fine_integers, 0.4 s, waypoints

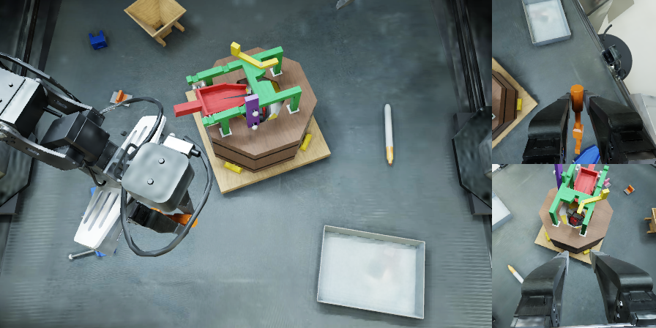R 164 -125 246, -49 53 -70, 73 69 1, 25. L -143 70 222, -29 -57 -77, -92 38 7, 14. Camera -247 -8 722, 33 1 -94, 0 -100 0
16414,-12481,24605,-9370,-21878,-4079,2513,-14255,7004,22188,14215,-20605,4293,1407

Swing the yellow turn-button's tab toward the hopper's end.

16319,-12525,24203,-9448,-21787,-3917,2568,-21511,10591,12476,14670,-26028,2186,0
